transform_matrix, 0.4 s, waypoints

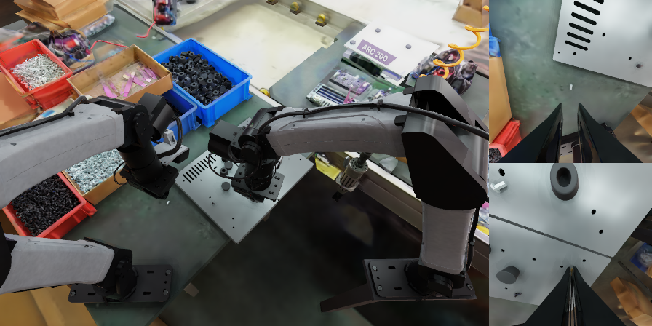R 186 27 29, 0 0 -100, -39 -92 0, 5. L 185 250 66, -2 1 -100, -48 -88 0, 24. Camera -91 62 614, 54 -1 -84, -2 -100 0
right matrix: 0.921 -0.389 -0.001 0.186 -0.389 -0.921 0.003 0.027 -0.002 -0.002 -1.000 0.029; gripper: 0.005
left matrix: 0.879 -0.477 -0.019 0.185 -0.477 -0.879 0.006 0.250 -0.020 0.004 -1.000 0.066; gripper: 0.024

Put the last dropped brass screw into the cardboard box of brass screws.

right matrix: 0.921 -0.389 -0.013 0.184 -0.389 -0.921 -0.009 0.024 -0.009 0.014 -1.000 0.030; gripper: 0.000
left matrix: 0.886 -0.464 -0.008 0.186 -0.464 -0.886 0.000 0.246 -0.007 0.003 -1.000 0.066
